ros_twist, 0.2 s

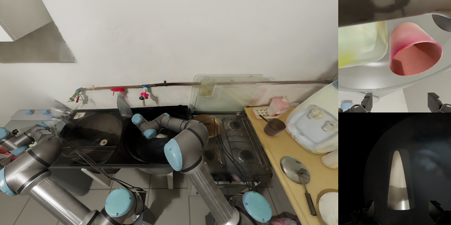R 555 248 -48, 25 -21 -94, -95 12 -28, 87. L 375 1262 133, 28 70 -65, -85 50 17, 88. Camera -106 58 970, 66 4 -75, 3 -100 -2

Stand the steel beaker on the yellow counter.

right_twist: {linear: {x: 0.010, y: 0.001, z: -0.061}, angular: {x: -0.06, y: 0.04, z: 0.00}}
right_gripper: {position: 0.088}
left_twist: {linear: {x: 0.000, y: 0.000, z: 0.000}, angular: {x: 0.00, y: 0.00, z: 0.00}}
left_gripper: {position: 0.088}
